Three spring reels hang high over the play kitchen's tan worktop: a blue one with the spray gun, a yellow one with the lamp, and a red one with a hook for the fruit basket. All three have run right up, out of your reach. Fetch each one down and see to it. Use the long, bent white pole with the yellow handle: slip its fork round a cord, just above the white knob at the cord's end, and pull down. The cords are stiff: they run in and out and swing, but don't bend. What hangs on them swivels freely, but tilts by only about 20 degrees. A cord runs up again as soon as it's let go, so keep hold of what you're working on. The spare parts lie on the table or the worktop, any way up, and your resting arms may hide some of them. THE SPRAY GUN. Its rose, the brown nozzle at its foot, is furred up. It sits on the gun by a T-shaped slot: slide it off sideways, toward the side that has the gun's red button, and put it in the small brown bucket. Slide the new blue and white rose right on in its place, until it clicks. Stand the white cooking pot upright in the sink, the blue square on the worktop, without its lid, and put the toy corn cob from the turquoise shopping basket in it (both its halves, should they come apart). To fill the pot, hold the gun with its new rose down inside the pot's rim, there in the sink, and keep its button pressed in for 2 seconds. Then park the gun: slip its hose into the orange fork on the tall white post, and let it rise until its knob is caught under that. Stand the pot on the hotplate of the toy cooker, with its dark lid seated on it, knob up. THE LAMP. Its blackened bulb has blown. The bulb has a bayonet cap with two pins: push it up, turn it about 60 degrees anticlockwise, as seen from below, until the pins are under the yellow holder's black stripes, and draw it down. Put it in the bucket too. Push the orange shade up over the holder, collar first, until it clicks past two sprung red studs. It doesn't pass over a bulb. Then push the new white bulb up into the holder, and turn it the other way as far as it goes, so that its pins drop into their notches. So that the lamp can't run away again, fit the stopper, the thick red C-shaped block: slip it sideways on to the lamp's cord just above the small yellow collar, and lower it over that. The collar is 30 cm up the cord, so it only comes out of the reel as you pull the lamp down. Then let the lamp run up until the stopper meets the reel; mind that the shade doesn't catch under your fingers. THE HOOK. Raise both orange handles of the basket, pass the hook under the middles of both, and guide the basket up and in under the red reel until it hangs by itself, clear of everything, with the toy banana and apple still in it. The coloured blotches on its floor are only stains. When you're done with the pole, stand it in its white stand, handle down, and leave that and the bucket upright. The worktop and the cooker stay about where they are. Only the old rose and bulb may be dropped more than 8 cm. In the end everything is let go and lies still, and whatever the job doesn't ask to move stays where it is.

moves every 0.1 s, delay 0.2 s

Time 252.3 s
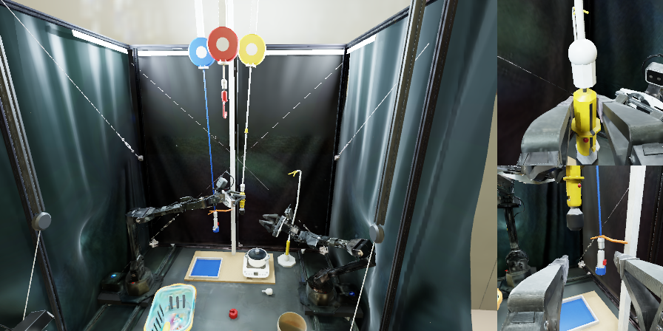C516 R513663536411472536538497592049 L493633542587500549549502413020

R477492501501496503500
R480492500501496503500
R483492501501497503500
R485493500501498503500
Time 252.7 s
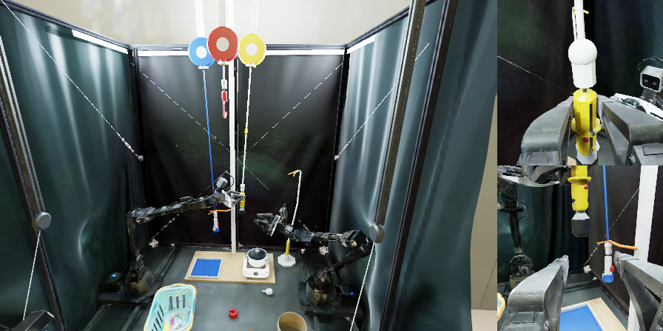C516 R506662537411470533536498593049 L493633542587500549549502413020

R487493499500498502500
R488493499
R488492499501498502500
R488494500501498502500
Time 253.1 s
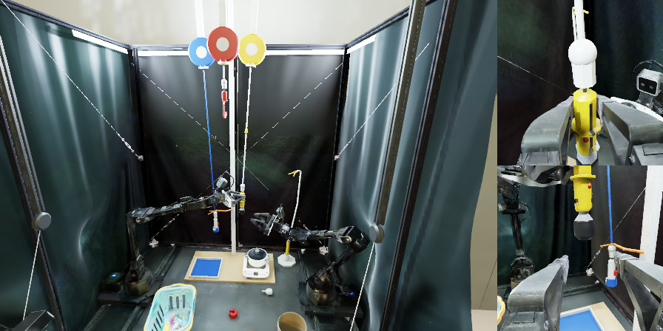C516 R502662538410469532534497594049 L493633542587500549549502413020

R491493499501498502500
R494493499
R496493498
R496494498
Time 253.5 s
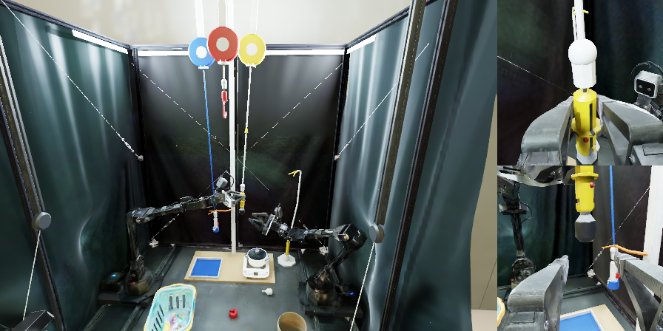C516 R500662538410468531533497594049 L493633542587500549549502413020

R496493498
R496493498
R497494498
R499497499
hold
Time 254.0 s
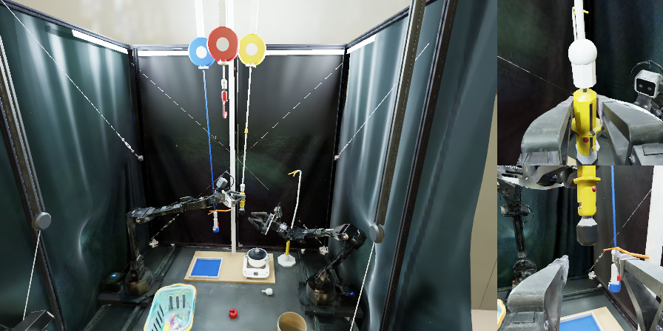C516 R499660538410467530532497595049 L493633542587500549549502413020

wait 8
R490496503499502501500
R483494505499503502500
R480493505499502502500
R483495506499502502500
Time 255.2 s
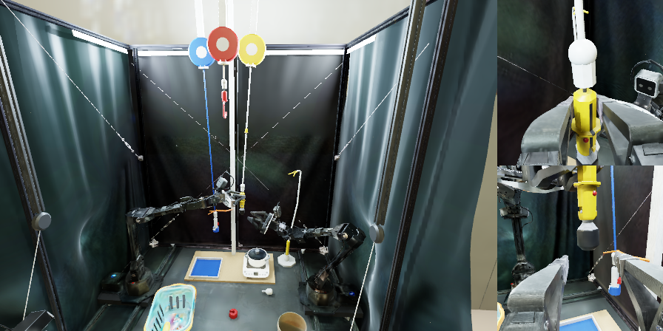C516 R497659538411466530533497594049 L493633542587500549549502413020

R487495506499502502500
R491496503
R493496503
R494496503
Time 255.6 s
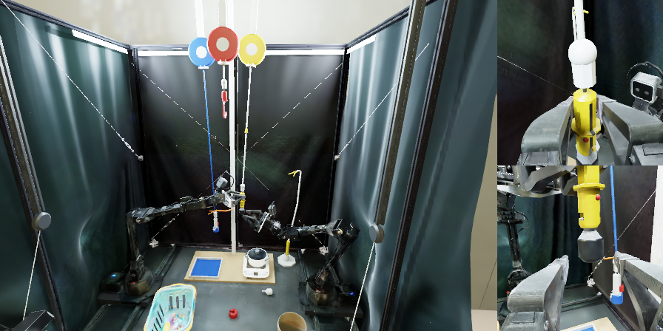C516 R491657540412464533535499594049 L493633542587500549549502413020

R493497503
R493496502
R493497502
R496498501
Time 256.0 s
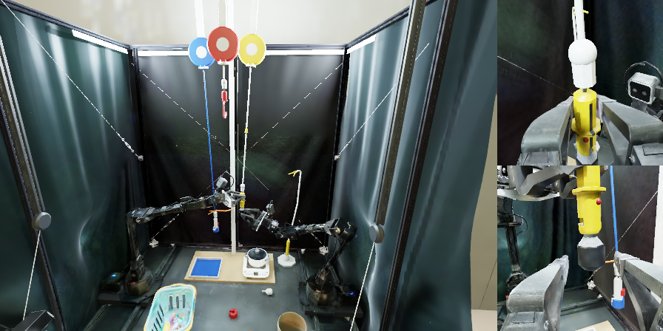C516 R489656541413464533536499593049 L493633542587500549549502413020

R499499501
R500499500500501500460
R500499500500501500460
R501500500500501499464
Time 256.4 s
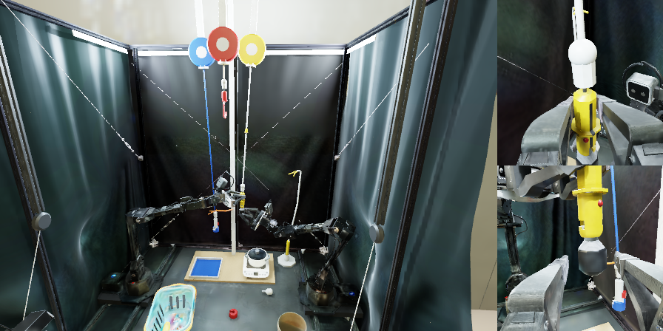C516 R487656542413464533536499593042 L493633542587500549549502413020

R501500501500500499472
R501500500500500500472
R501499501500500500472
hold
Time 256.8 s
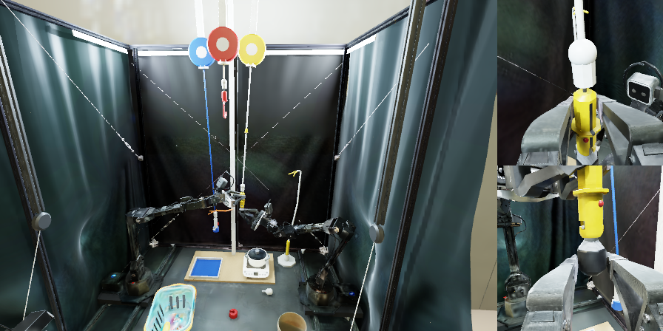C516 R487656542413464534536499593029 L493633542587500549549502413020

hold
hold
hold
hold
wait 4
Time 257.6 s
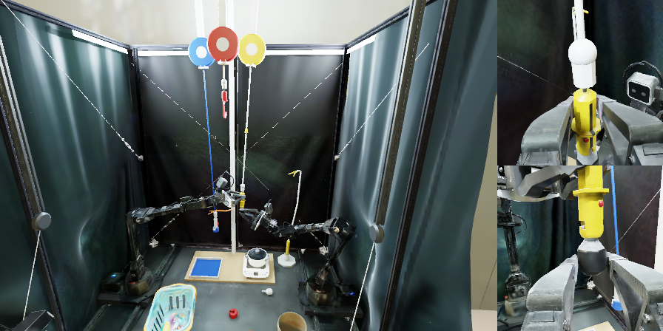C516 R487656542413464533536499593029 L493633542587500549549502413020

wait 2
R501497500
R501493500
R501493500
R501491500
R501491501
R501490500
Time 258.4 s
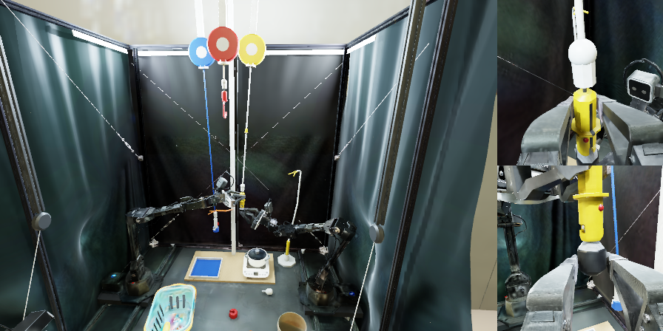C516 R487655542412465533536499593029 L493633542587500549549502413020

R501491500501506502490 L499501501499495500490
R501492499501511502490 L499501501500489500490
R501493498499514502490 L500502499500486501490
R502494498498514502490 L501503499501485501490
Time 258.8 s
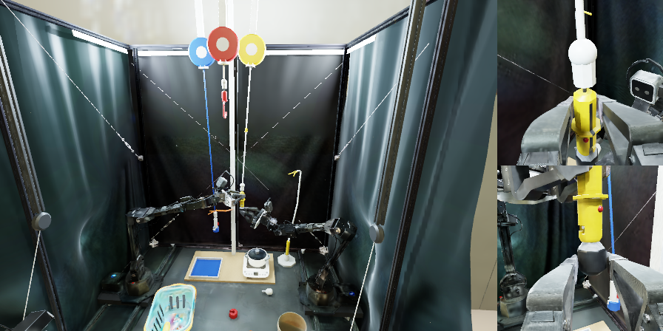C516 R487654543414466537541498591029 L492632543585500552552501415020

R502494498498514503490 L501503499500484501490
R501493498498514503490 L500503499500484501490
R501494498498515503490 L499503500500484501490
R501495500499516502490 L499504499500484501490
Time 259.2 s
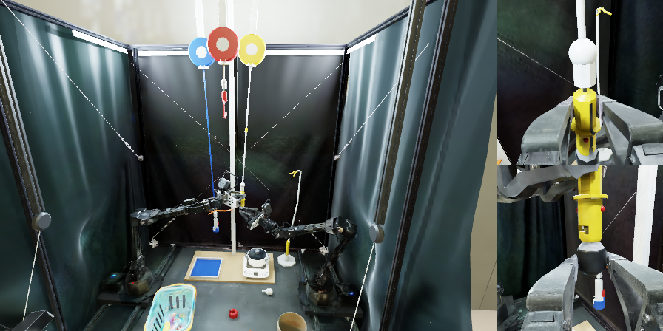C516 R488654543422466552556497582029 L492632543574499567567502426020

R501495500499516502490 L500505500500484501490
R501495500499515502490 L499504500500484501490
R501494500500515502490 L499503499500485501490
R500495499500515502490 L499503499500485501490
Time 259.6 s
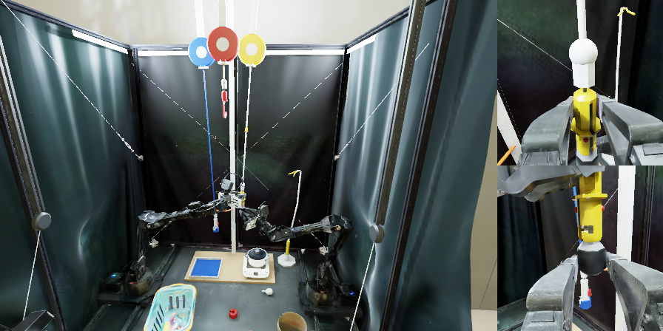C516 R488653543434466567571499570029 L492632543560498580580502440020

R500495498500510502490 L499503498500490501490
R500495497501505502490 L500504497500495501490
R500495498 L500503497
R500494498 L501503497
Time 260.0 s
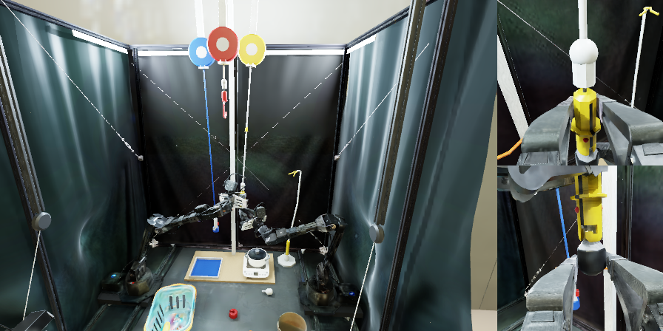C516 R489654544445466576581500559029 L492632544547498588588501453020

R500494498 L501503497
R500494498 L501503498
R500495498 L501503498
R501495499 L501504498
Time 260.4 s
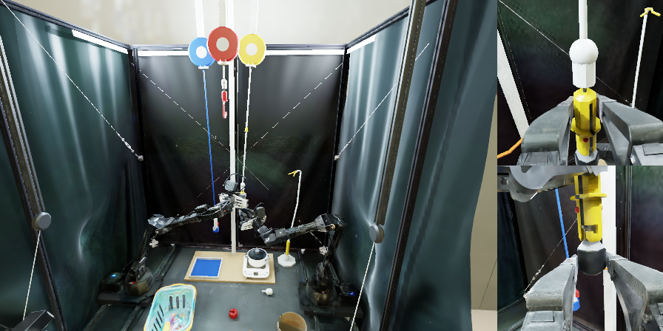C516 R489653544446466577581501558029 L492632544546498589589501454020

R500496499 L501505498
R500497499 L501505499
R500497500 L501506498
R500500499 L501506498
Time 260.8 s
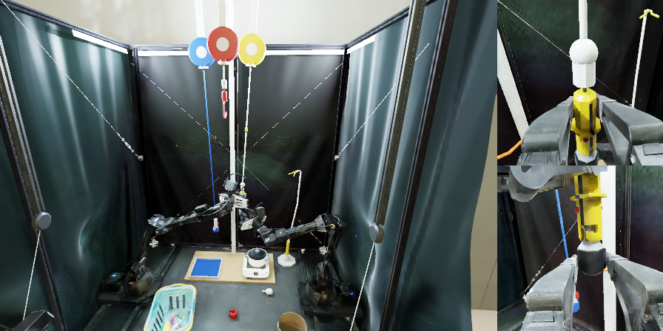C516 R489653544446465577582501558029 L492631543546497589589501454020

R500504500 L501506499
R500506499 L501507499
R500508499 L501507499
R500512499 L501507499
R500513500 L501507499
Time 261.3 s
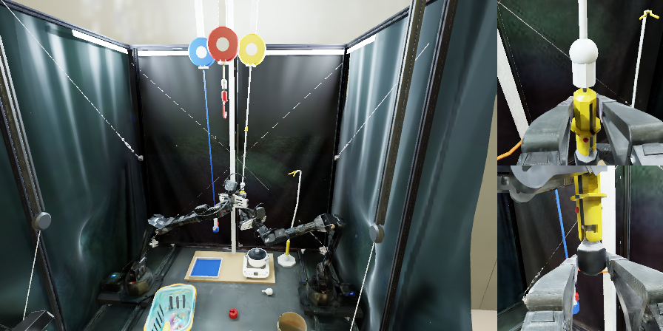C516 R489653544447464576582501558029 L492631543546497589589501454020

R500516500 L500505500
R500518500 L500506500
R500519501498499497490 L500504500
R500519501498499497490 L500503500
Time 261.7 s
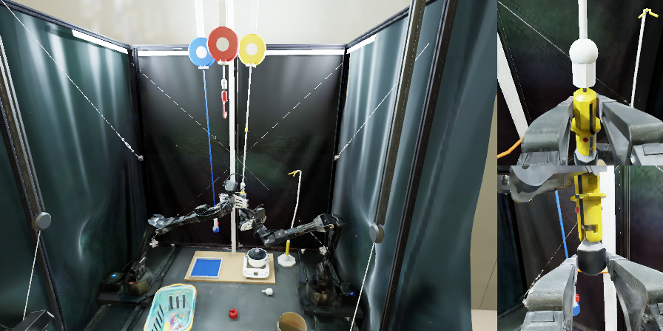C516 R489653543447462576582501558029 L492632543547498588588501453020

R500521501498500497490
R500521500498500497490
R499523501498500497490
R499524501497500497490 L498498501
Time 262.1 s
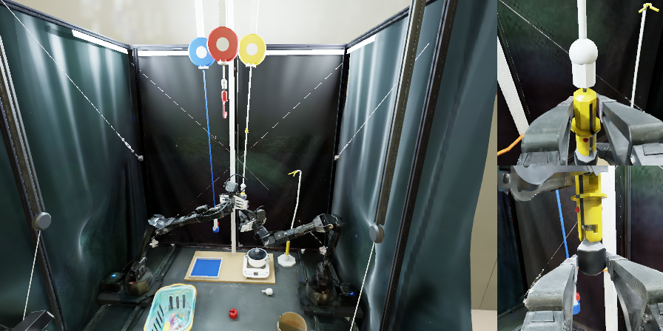C516 R489655543447461576582501558029 L492633543547499588588502453020

R499524501497500496490 L498497500
R500521502497500496490 L498497500
R500519501497499496490 L498496501
R500519502497499496490 L499496500
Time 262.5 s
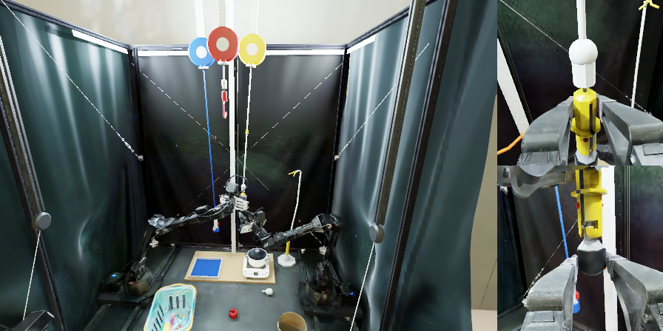C516 R489656543447461576582501558029 L492634543546499589589503454020

R500518502497500497490 L498495500
R500517502497500497490 L499497500
R499513501498500497490 L499497501
R500509501 L499498500
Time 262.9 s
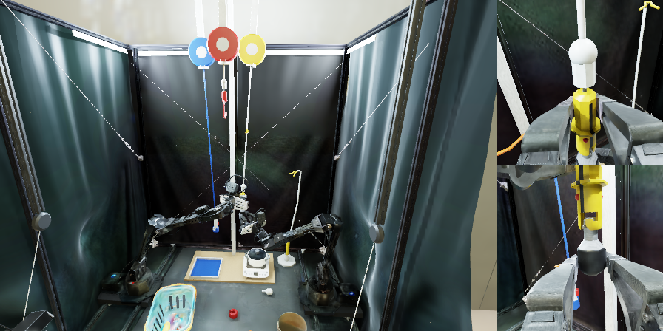C516 R489659543447462576582501558029 L492634543546499589589503454020

R500505500
R500503500
hold
hold
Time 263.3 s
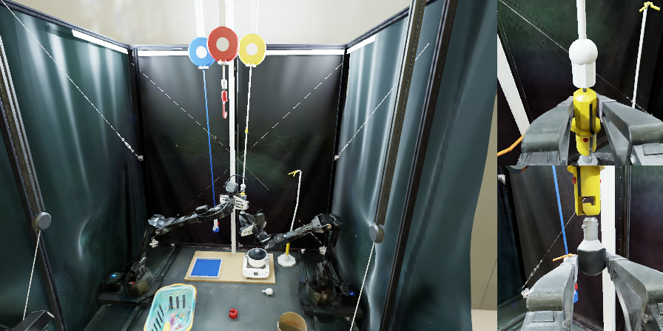C516 R489661543446465576582500558029 L492633543546499589589503454020

hold
R499511500
R500522500
R504530492499496498490
R509532484499492495490
R511532478499489494490
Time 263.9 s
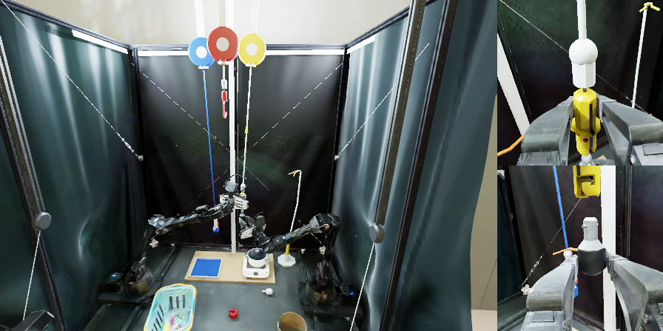C516 R489667543445466576581500558029 L492633543546499589589503454020

R509518483500492497490
R512512479499493497490
R516511472499492496490
R519513466499490495490
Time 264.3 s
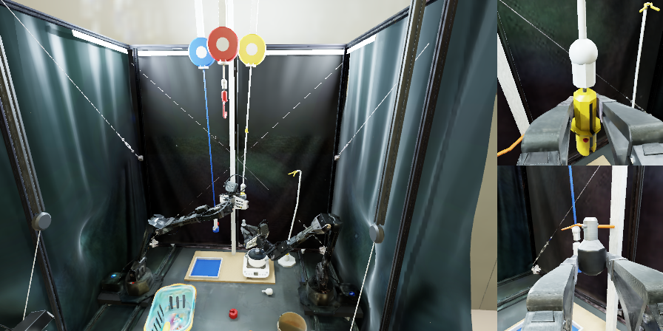C516 R491678538436471571575496566029 L492633543546499589589503454020

R514509475499492496490
R515508475499492495490
R519509472499492495490
R521510464498490494490
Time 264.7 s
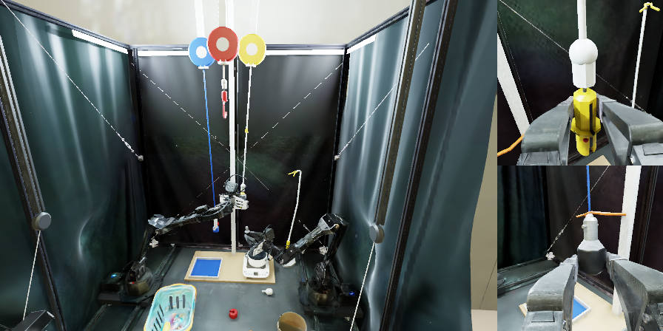C516 R496682528428476565568494573029 L492633543546499589589503454020

R515508473498492496490
R515507474498492496490
R518509472499492494490
R520509464499490493490
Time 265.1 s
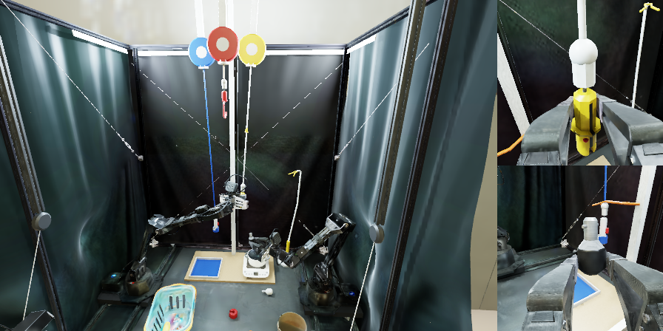C516 R502685517420482558560492580029 L492633543546499589589502454020

R515507473498492495490
R515507474498493495490
R518508473499493495490
R521509464499490494490
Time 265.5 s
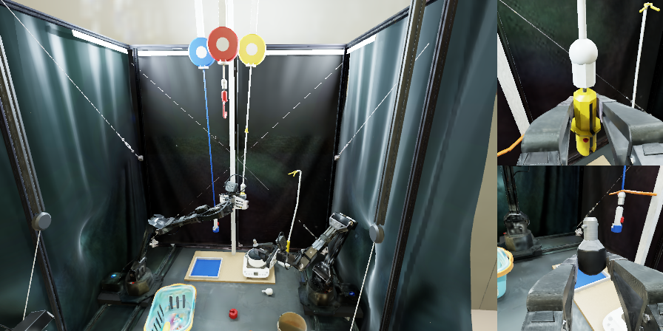C516 R507688506414489549550490586029 L492633543546499589589502454020

R516507474499492495490
R515507474499493495490
R517508473499493494490
R521508464499490494490
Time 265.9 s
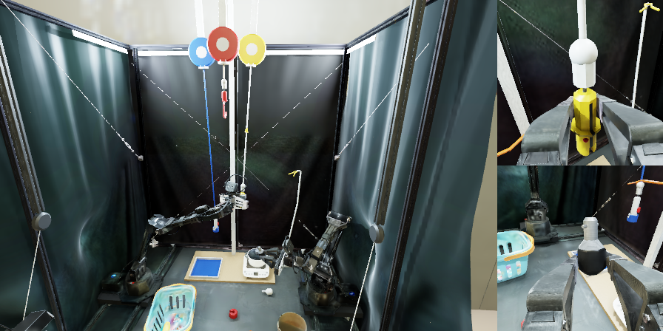C516 R513690496409495541541489591029 L492633543546499589589502454020

R516505473499492496490
R515505473499493495490
R517506471499493494490
R520506462498490494490
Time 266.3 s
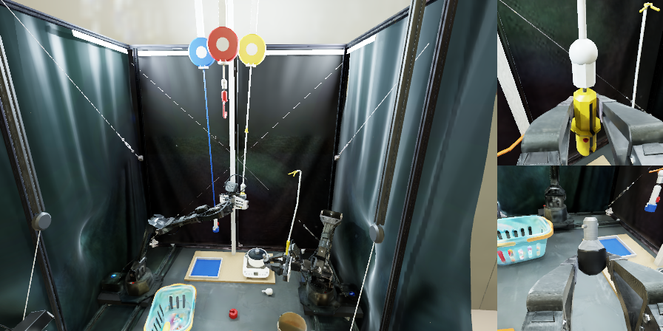C516 R519693486405502532531488594029 L492633543546499589589502454020

R515504471499492496490
R515504472499492496490
R517505469499492495490
R521507462498490494490
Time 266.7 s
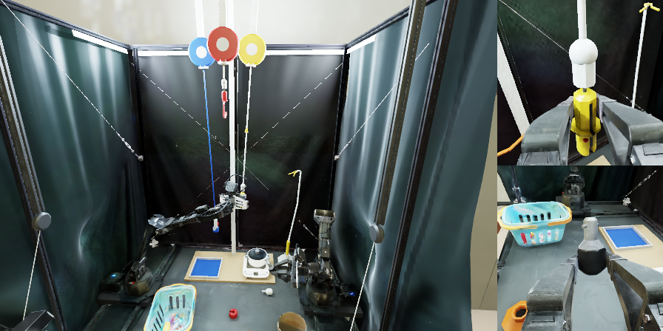C516 R525696475403509522521489597029 L492633543546499589589502454020

R516504471499493496490
R516505471499493496490
R518507468498492495490
R521509462498490494490
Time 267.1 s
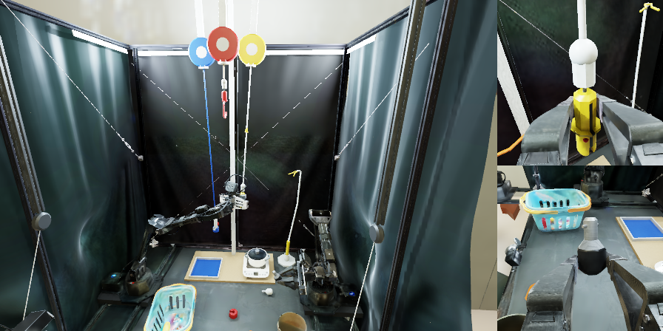C516 R530699465402516512511489599029 L492633543546499589589502454020

R516506471498492495490
R516509471498492496490
R518512468498491495490
R520514465498490494490
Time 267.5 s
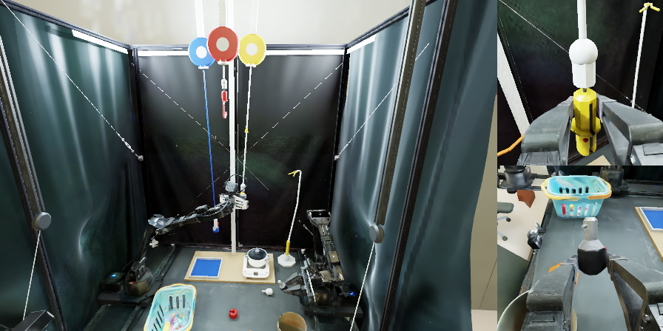C516 R536702455403522503500491600029 L492633543546499589589502454020

R516511472498492495490
R512512479498493496490
R509514483499494497490
R508515485499494497490
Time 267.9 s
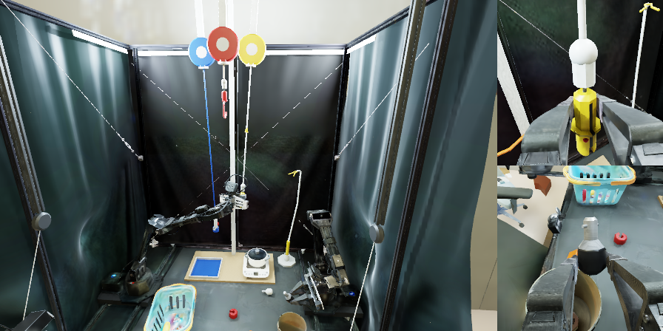C516 R541708445404528493491493599029 L492633543546499589589502454020

R507513488499495498490
R505511491500495498490
R504509493500496499490
R504508493500496499490
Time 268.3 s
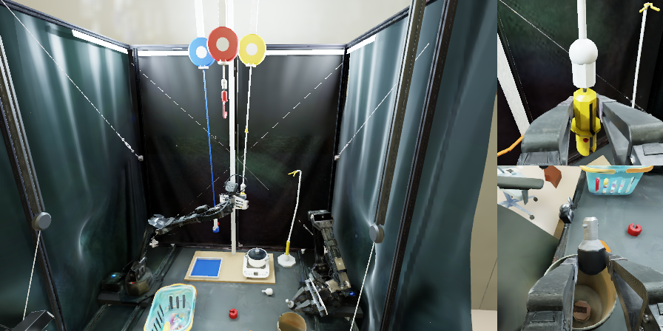C516 R543712441406532487485496599029 L492633543546499589589502454020

R503508494500497500490
R504507493500497500490
R504507494501497500490
R503504495501497500490
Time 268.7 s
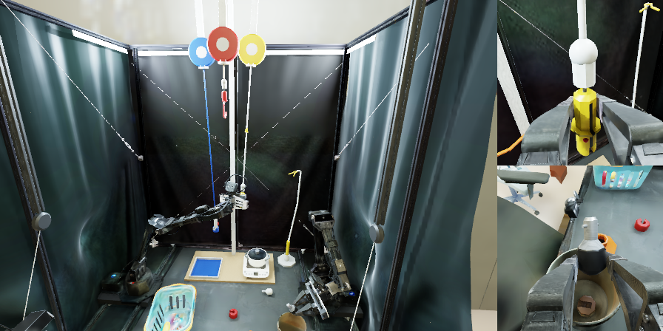C516 R544715439407534484482497598029 L492633543546499589589502454020

R502502497
R501501498
hold
hold
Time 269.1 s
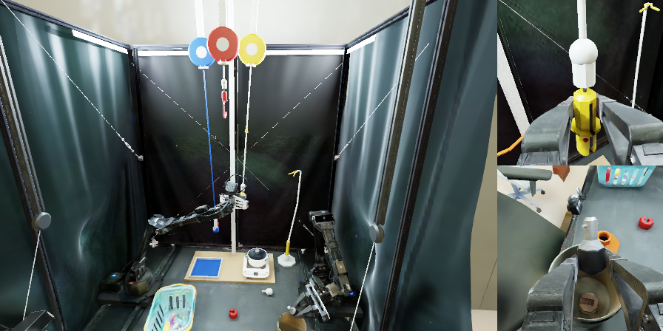C516 R545717438408535482480497598029 L492633543546499589589502454020

hold
R501509499
R501516499
R500519500
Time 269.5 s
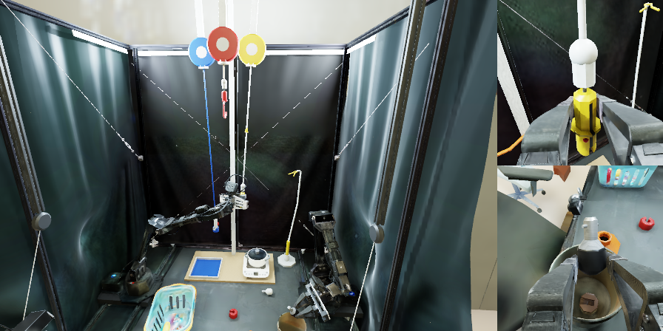C516 R545717438408534482480497598029 L492633543546499589589502454020

R500512499
R500510500
R500509500
R499510500
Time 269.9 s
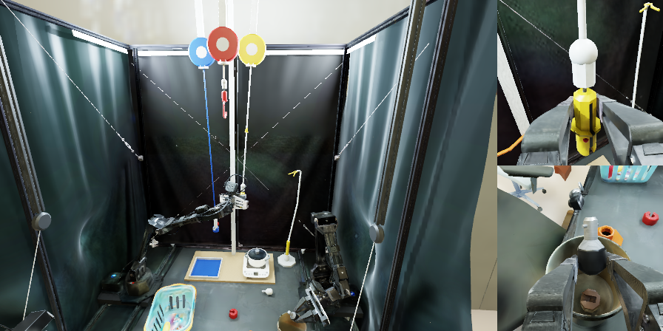C516 R545722437408534481479497598029 L492633543546499589589502454020

R500509500
R500509501
R499509501
R499508501
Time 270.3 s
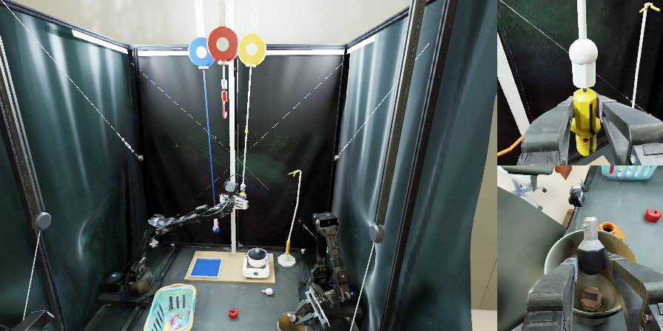C516 R545726437408534481479497598029 L492633543546499589589502454020

R499505501
R499502502
R499501502500500500522
R499500502500501500522
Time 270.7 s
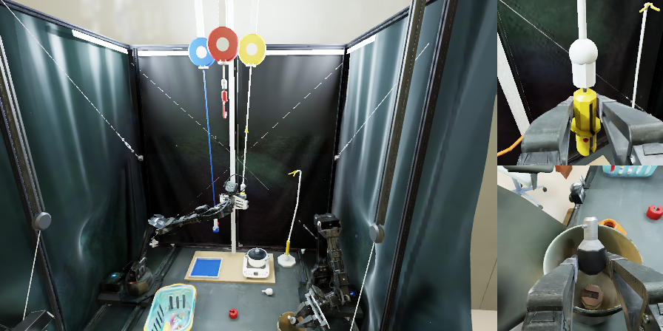C516 R545728437408534481479497598029 L492633543546499589589502454020

R499500502500501500519
R499500502
R499500502
R499500502
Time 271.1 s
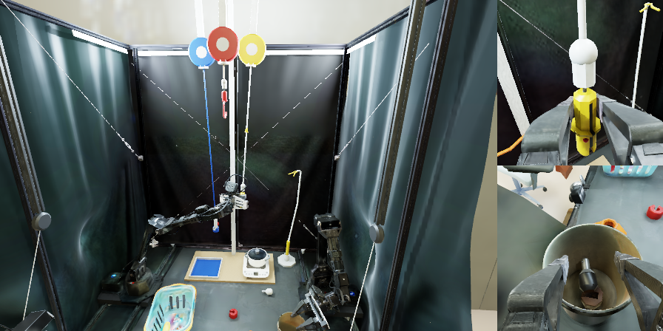C516 R545728437408534481478497598049 L492633543546499589589502454020

hold
hold
hold
hold
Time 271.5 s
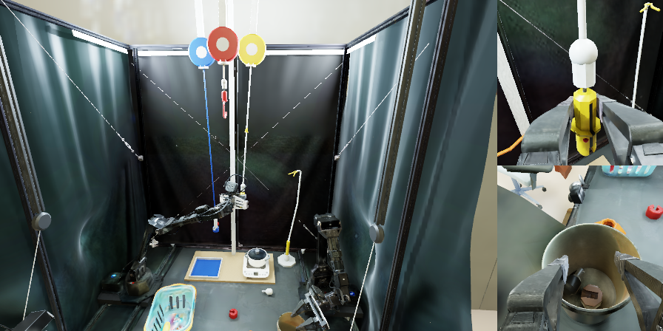C516 R545728437408534481479497598049 L492633543546499589589502454020

hold
R500489500
R500477500
R500469499
R501466497
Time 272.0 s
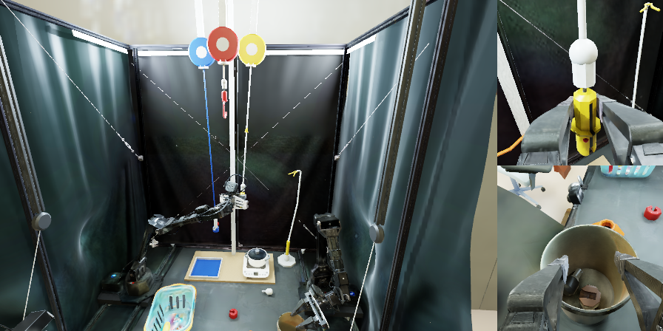C516 R545726438408534482479496598049 L492633543546499589589502454020

R487477492494497503508
R472487487489494507508
R469495488490495508505
R466500492492493508500
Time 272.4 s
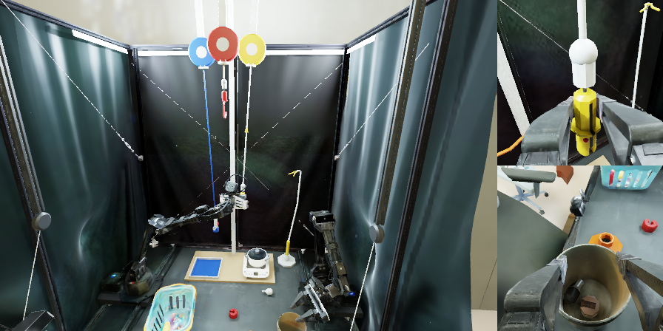C516 R543717437407531479477499597054 L492633543546499589589502454020

R465502493492490509500
R473502497495492506500
R476503501497492505500
R476503502496490504500
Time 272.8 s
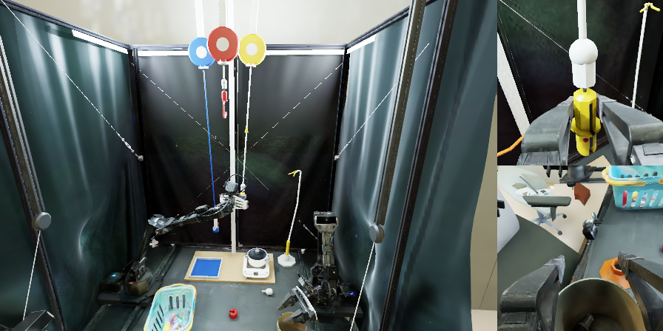C516 R530717435407518469470508595057 L492633543546499589589502454020

R472504508496490504500
R474504512498490504500
R480503510499489504500
R483502509500489503500
